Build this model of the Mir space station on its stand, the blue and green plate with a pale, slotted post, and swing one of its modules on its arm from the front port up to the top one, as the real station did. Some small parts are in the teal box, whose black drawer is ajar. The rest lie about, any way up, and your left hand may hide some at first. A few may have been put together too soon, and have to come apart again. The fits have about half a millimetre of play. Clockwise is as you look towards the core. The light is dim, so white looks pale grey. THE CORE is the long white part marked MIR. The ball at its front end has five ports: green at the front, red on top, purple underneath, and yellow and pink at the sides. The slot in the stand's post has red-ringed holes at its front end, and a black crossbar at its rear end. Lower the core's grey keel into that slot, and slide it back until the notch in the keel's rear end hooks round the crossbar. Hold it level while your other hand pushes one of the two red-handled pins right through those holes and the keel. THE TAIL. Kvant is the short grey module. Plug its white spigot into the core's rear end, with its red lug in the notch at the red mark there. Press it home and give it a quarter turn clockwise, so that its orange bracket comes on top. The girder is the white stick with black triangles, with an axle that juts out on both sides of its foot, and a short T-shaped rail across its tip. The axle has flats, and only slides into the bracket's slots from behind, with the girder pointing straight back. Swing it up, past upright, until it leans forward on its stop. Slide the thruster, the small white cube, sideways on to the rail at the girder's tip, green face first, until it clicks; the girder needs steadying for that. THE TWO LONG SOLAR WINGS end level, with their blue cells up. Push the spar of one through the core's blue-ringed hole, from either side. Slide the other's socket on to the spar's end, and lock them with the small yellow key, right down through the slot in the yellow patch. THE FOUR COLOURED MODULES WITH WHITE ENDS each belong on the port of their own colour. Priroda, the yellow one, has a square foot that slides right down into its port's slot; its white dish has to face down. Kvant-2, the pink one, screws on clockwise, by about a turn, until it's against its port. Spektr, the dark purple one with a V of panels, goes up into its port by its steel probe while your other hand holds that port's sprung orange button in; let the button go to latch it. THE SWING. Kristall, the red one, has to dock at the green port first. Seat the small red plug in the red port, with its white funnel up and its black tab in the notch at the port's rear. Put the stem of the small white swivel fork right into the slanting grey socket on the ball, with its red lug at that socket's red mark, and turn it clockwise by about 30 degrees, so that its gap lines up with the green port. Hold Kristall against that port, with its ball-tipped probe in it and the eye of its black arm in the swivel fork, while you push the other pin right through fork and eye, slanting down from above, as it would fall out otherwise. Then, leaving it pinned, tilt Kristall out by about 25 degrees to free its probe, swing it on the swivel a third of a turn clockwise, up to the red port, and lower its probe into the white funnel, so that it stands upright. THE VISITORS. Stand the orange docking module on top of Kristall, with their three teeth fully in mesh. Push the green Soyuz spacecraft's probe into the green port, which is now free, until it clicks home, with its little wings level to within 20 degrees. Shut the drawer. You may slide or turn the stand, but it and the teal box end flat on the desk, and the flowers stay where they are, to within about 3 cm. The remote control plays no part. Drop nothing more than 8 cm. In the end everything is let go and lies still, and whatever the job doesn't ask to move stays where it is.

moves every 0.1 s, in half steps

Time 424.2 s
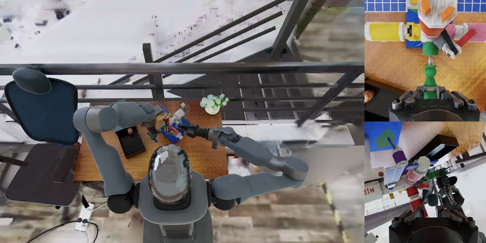C561 R493780393407520532463466414022e628738313 L457804390502600504571501429024e424658340

hold
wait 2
L502500500
L502502502
L504502502
L506502503
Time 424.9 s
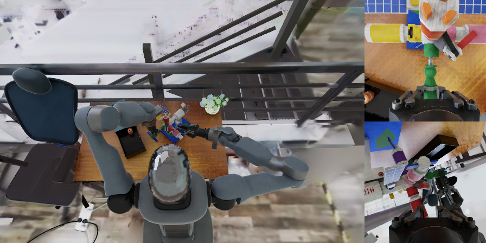C561 R493780393407520532463466414022e628738313 L458804391502600504571502429024e425658340

L506500503
L508500503
L512500503
L513502506
L513500508
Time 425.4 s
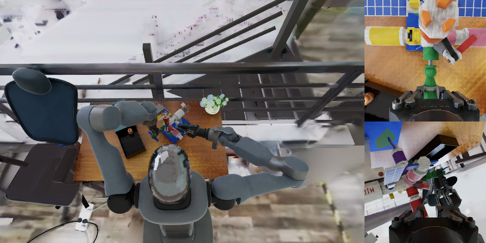C561 R493780393407520532463466414022e628738313 L459804392501600503571501429024e426658341

L511498509
L511498509
L509500507
L509500507
L511498507
